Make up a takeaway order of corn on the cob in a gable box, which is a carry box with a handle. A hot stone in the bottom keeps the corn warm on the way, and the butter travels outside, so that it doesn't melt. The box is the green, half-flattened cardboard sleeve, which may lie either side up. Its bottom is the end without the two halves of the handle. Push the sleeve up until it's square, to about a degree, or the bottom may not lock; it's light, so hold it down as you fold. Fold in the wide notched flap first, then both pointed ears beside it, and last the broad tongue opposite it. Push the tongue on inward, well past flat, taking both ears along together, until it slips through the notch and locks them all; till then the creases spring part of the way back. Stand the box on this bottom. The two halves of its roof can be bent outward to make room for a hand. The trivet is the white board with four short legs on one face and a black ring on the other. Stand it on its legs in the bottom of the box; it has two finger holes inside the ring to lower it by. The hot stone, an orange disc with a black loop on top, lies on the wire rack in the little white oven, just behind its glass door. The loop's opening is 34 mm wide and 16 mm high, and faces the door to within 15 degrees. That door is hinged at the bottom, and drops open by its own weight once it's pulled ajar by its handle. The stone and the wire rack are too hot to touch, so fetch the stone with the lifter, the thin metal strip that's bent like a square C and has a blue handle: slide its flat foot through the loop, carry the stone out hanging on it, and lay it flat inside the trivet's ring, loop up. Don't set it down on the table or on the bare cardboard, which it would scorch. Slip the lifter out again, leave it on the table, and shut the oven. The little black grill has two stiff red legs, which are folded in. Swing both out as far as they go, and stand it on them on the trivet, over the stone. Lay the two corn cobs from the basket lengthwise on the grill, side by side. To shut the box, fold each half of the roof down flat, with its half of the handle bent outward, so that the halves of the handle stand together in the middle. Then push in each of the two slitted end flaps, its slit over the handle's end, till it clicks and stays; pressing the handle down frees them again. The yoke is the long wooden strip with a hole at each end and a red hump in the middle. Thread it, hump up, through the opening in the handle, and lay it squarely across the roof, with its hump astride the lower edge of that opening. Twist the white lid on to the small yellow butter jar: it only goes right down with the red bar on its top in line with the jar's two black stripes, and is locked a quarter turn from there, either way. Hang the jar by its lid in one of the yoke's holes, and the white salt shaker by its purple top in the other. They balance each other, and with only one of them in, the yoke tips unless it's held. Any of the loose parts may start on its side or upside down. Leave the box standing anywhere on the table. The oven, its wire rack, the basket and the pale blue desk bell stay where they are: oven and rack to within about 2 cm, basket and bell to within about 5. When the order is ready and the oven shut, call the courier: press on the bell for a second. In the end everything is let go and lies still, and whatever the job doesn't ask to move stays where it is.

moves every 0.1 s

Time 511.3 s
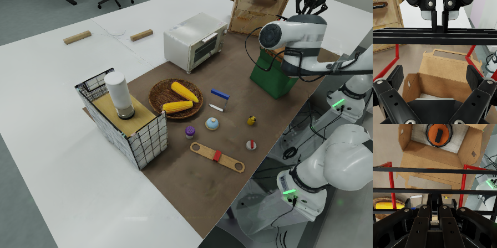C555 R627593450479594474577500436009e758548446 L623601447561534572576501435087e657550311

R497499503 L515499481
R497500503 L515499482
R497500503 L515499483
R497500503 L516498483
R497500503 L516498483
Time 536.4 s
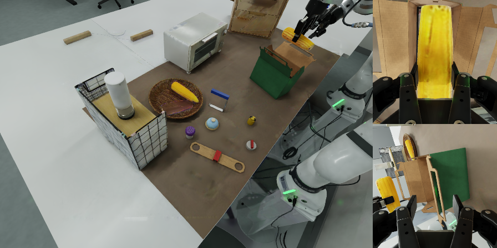C555 R677621493425548455548587512056e809558442 L636609451498600499421498438044e643550332

R517502500501491517500 L520522518499510498490
R516501500502491517500 L512524514500507498490
R515501500502491517500 L507524511500506498490
R510500497500493512500 L504517508500505498490
R505499494499495508500 L503515507500505499490
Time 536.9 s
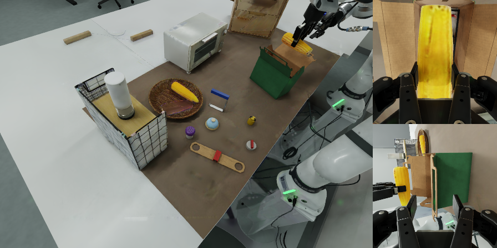C555 R683622496421537451532593519056e812559445 L639617454499600499419499442044e642551335

R501499492498496504500 L503512506500504499490
R500499491498497502500e500500503 L503512506500504499490
R500499491498497502500e499500502 L503512506500504499490
R500499491498497501500 L503512506500504499490
R500500492498497501500 L504512506500504499490
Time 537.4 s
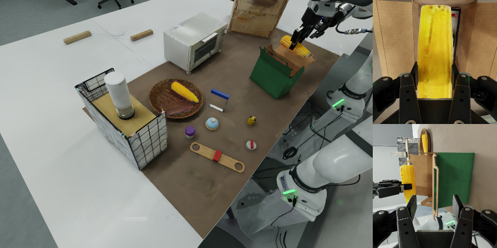C555 R683621496421536450529593520056e812559445 L639621454499600499419498442044e642551335

R500500492498498501500 L504512506500504498490
R500500493498498501500 L504509506500504498490
R500501493498498500500 L503506506500504498490
R501501493498498500500 L503503506500504498490
R501501493498498500500 L503502506501504498490
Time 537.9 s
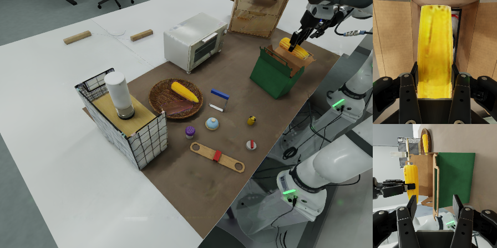C555 R683621496421535450529594520056e812559445 L639623454499600499419498442044e642551335

R501501493498498500500 L503502506501504498490
R501501493498498500500 L503502506500504498490
R501501493498498500500 L504501505500504498490
R500501494 L504501505500504498490
R500501496 L504501505500504498490
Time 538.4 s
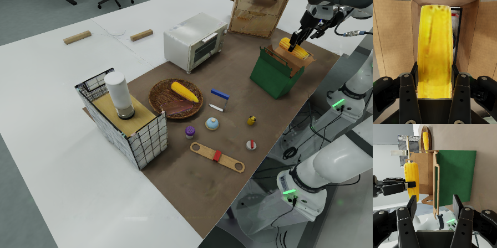C555 R683621494421535449529594520056e812559445 L639623454499600499419499442044e642551335

R500501497 L504501505500504498490
L504501505500504498490
L503501505500503498490
L503500505
L502500504
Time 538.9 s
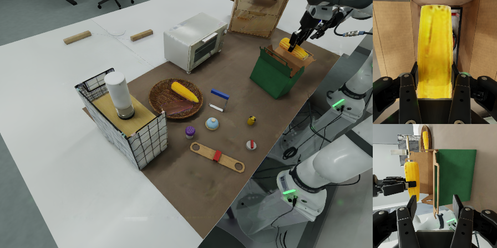C555 R683621494422535449529594519056e812559445 L640624454499600499417499445044e642551335

L502499504
L502498503
L502497503
L502497503
L502497503
L501497502
L501497502
L501498502
L501498501
L501498501
L501498501
L501498501
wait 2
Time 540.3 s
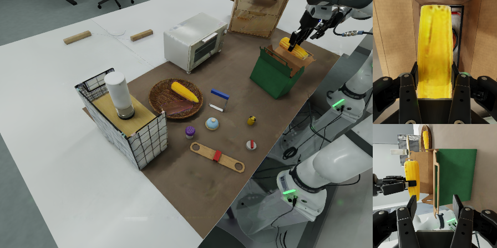C555 R683621494422534448529594519056e812559445 L640623455500600500416499445044e642551336

hold
hold
hold
L501500498
L501500498
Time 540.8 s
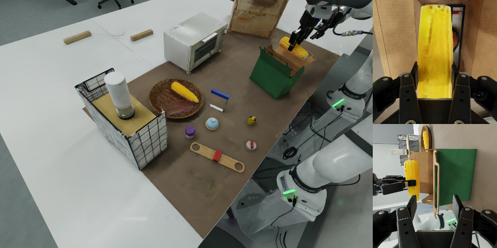C555 R683621494422534448529594519056e812559445 L640623456500600500417500445044e642551336

L501500497
L501500497
L500500497
L500500497
L500500497
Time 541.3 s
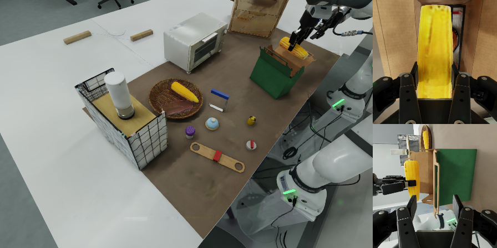C555 R683621494422534448529594519056e812559445 L640623456501600500417500445044e642551336

L500500497
L500500497
L500500498
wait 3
L500514501502501501490
L499528502504502501490
